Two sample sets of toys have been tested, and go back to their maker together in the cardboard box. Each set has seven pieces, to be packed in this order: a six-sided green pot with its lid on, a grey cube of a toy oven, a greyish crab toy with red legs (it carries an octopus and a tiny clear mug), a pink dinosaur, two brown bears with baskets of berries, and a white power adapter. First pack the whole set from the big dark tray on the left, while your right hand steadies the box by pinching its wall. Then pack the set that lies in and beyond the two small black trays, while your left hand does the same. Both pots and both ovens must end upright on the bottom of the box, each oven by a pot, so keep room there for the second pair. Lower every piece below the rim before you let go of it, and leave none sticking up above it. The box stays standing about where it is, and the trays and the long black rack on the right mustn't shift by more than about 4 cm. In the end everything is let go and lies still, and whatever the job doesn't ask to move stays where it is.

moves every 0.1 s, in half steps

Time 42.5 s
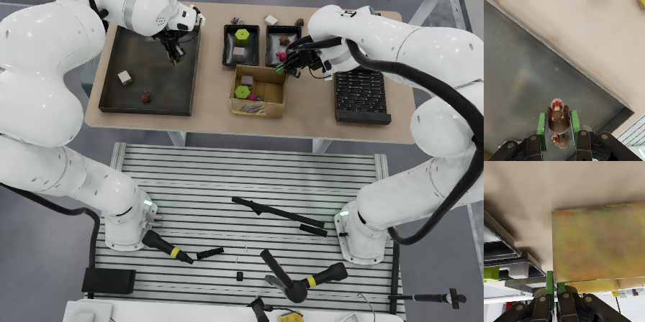C570 R532722416437577510486501401004e600611313 L445714421494600499563503423028e405609317

L616470440500468506490
L619476440498468504490
L622484440498468504490
L622492440497468503490
L625500440497468503490
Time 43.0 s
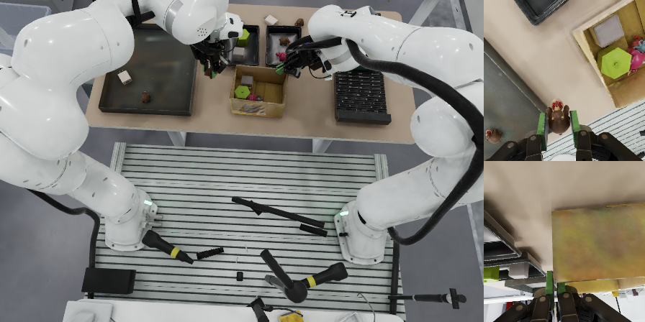C570 R532722416437577510486501401004e600611313 L477709404491600496583505445028e410609317

L625502440497468503490
L608506448498472504490
L595506455497476503490
L557532476499486501490
L532558487499494501490
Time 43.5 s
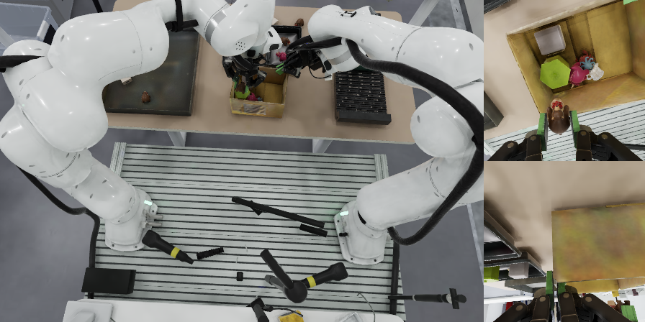C570 R532722416437577510486501401004e600611313 L500714392489599493593507463028e419612323

L510566499
L507556502
L504540502
L503534500
L503520500500500497514
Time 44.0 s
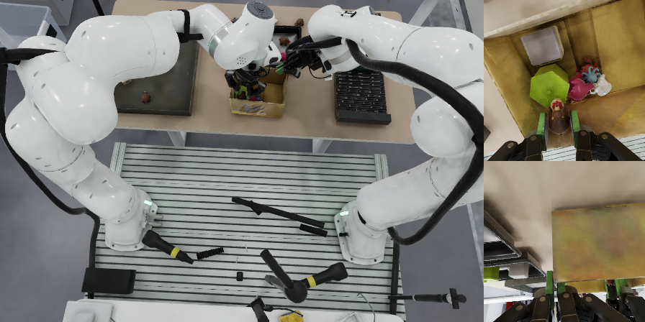C570 R532722416437577510486501401004e600611313 L501726392489599492593507464028e422614327

L504506502501500499508
L501498501500500500508
hold
hold
hold
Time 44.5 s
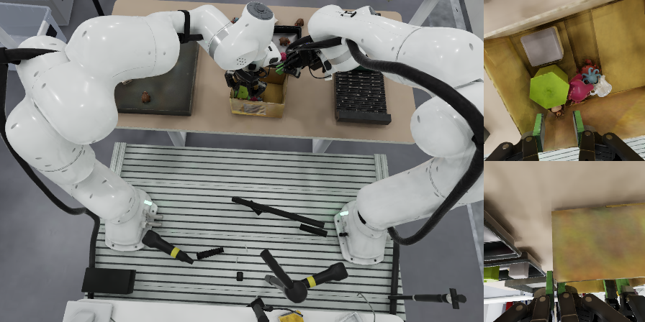C570 R532722416437577510486501401004e600611313 L501726392489599493593507463036e422614327

hold
hold
L503468500
L503434500
L486426500500498500500
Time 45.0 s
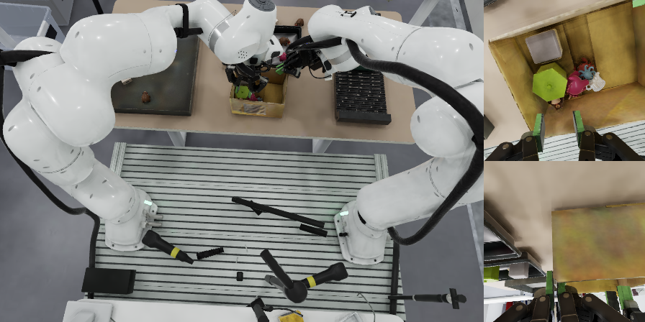C570 R532722416437577510486501401004e600611313 L501717393490599493593507464036e420613325

L470448498500496500500
L432494504500490497500
L402512507502486496500
L372522510503484494508
L365520509506482495508
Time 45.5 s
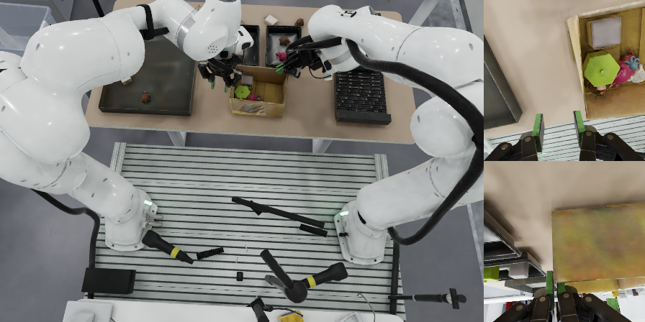C570 R532722416437577510486501401004e600611313 L478716395492599493597506476041e410609314

L362522509506482495510
L361524510504482493500
L364524510503482494507
L365522511504482496500
L365522511504482496500
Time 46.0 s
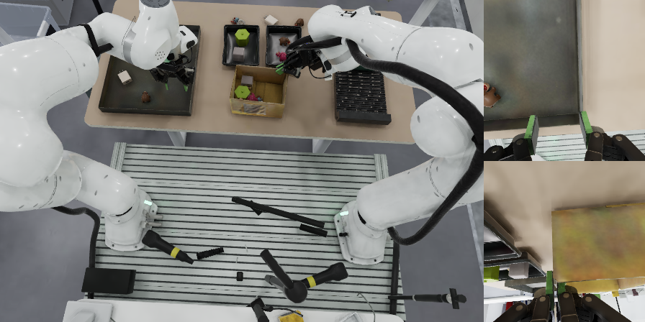C570 R532722416437577510486501401004e600611313 L442722399497600496600503495052e399608301

L362522511504482496500
L372530510504484496500
L385536509506484497500
L423540506504488499500
L453538506503494497500
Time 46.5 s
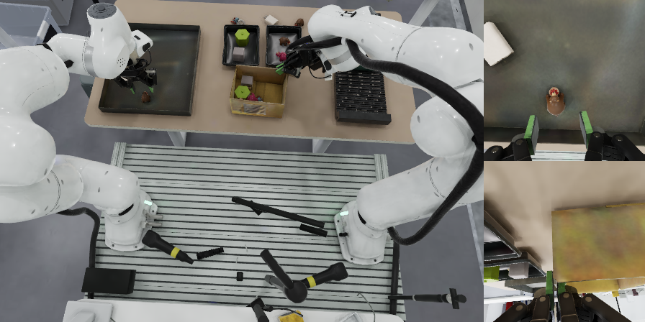C570 R532722416437577510486501401004e600611313 L414730401500600499600500509052e396609297

L489522502
L496508501
hold
hold
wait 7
L502520496499496501500
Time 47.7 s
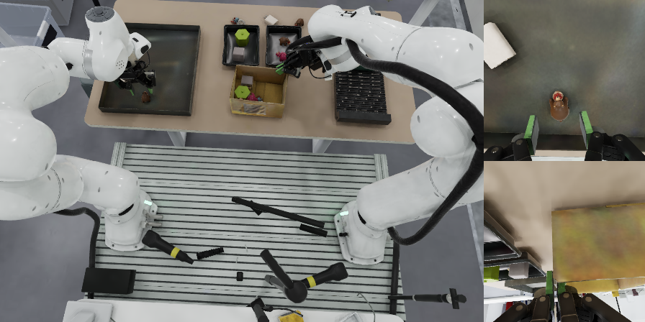C570 R532722416437577510486501401004e600611313 L412733401501600499599499510052e396609299

L503540489500494503500
L503544494
L501532501
L498512504500498500460
L498504504500498500460
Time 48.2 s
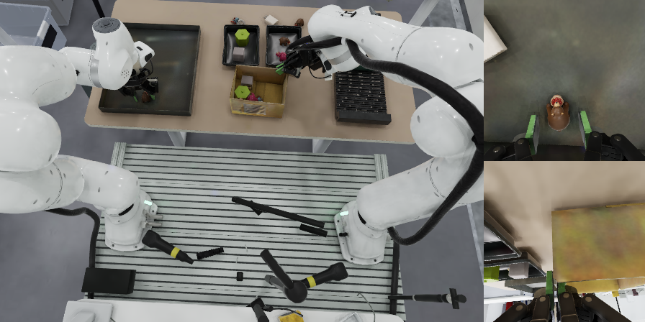C570 R532722416437577510486501401004e600611313 L413740399500600499599500512049e397608302

L498500504500500500460
L498500504501500501466
L499502501500500500474
L499502501500500500479
L499502501500500500479
L499502501500500500479
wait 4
L500484500
L500466500
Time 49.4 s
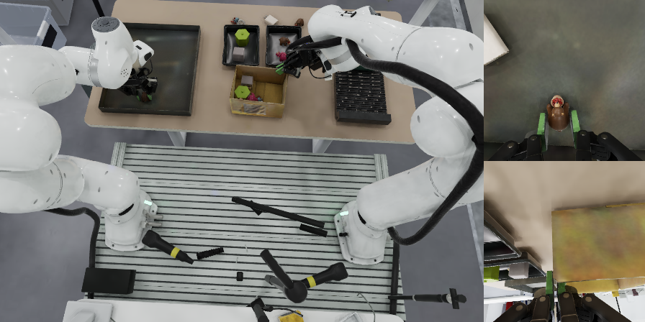C570 R532722416437577510486501401004e600611313 L412739400500600500599500513028e397608302

L501444499
L502434496
L500460494
L502488496
L502502496
